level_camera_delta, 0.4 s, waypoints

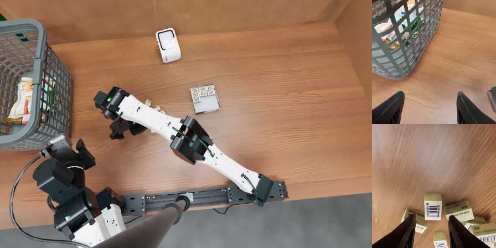R -184 781 257, 10 99 7, -50 -1 87, 32. L -360 630 137, -40 50 77, 89 0 46, 51. Camera 824, -1 95 32, 100 1 0

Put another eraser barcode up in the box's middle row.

R502520500499499500501 L500500500500500500501
